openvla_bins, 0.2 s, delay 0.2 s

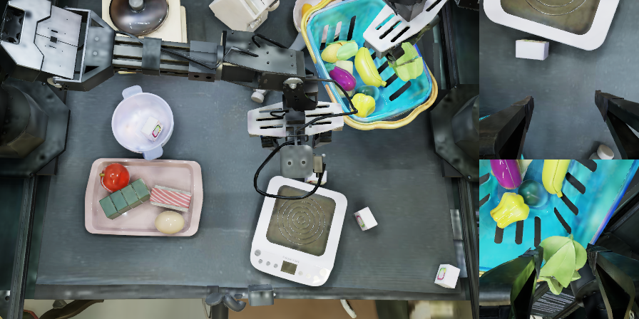R 280 -190 746, 19 25 95, 77 -64 2, 38. L 102 -26 779, 13 46 88, -99 7 11, 59. Camera 848, 1 -25 -97

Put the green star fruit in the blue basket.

128 128 128 128 128 128 134 132 132 133 128 129 131 254
